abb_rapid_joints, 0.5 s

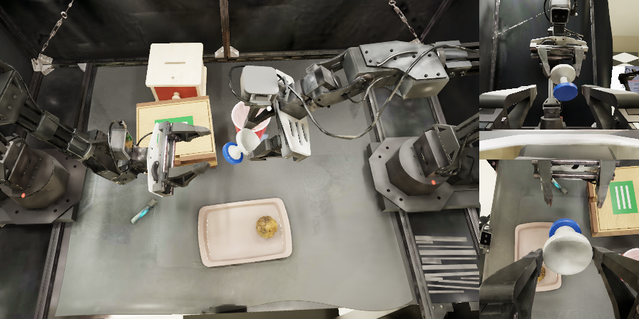R joints 4 -16 14 2 49 0, -40 -50 307, -7 66 -75, 100 8 -2, 53. L joints -8 13 54 -5 -97 3, -31 33 270, -2 -87 49, -100 2 0, 62. Camera -319 -28 818, 43 0 -90, -3 -100 -1
T_ROB_R: MoveAbsJ [3.6,-15.5,14.5,2.5,49.3,-0.4], vmax, fine, tool0;
T_ROB_R: g_MoveTo 52.5;
T_ROB_L: MoveAbsJ [-7.6,12.9,54.0,-4.7,-96.6,3.3], vmax, fine, tool0;
T_ROB_L: g_MoveTo 61.8;

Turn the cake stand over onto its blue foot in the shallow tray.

T_ROB_R: MoveAbsJ [8.5,-6.4,9.5,2.5,57.5,2.7], vmax, fine, tool0;
T_ROB_R: g_MoveTo 38.7;
T_ROB_L: MoveAbsJ [-7.0,-4.1,65.2,-4.3,-83.2,3.0], vmax, fine, tool0;
T_ROB_L: g_MoveTo 62.2;
